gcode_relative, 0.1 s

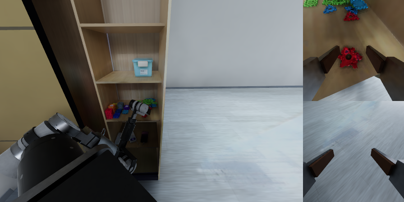R 703 -486 -211, 75 -1 -66, -2 -100 0, 74. L 670 580 33, 65 24 -72, 35 -94 0, 51. Base. Head 40 29. Camera 113 35 584, 67 57 -48, 64 -77 -1

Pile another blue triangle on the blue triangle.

T2 G91 G1 X10.2 Y7.7 Z2.4 A0.5 B-0.7 C-0.5 S50.8
